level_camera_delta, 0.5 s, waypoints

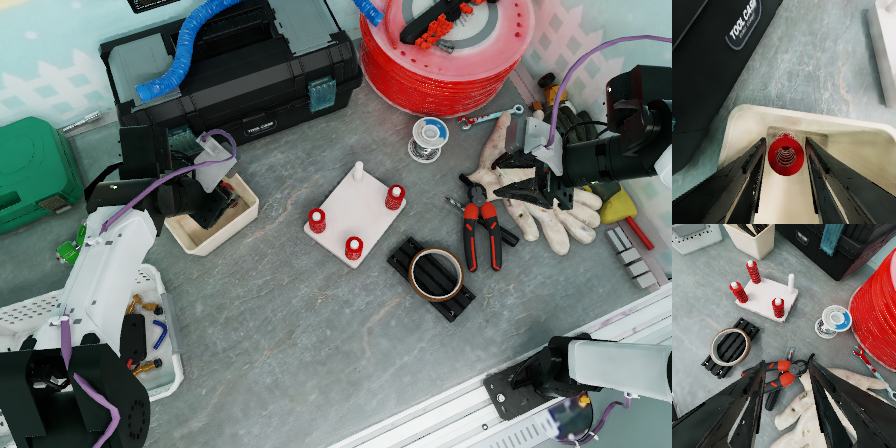R 255 592 274, -67 73 15, 22 0 98, 45. L -194 709 301, 37 83 42, 75 0 -66, 41. Camera 753, 0 95 32, 100 0 0

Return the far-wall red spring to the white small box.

R500500500500500500501 L500500498499500499499
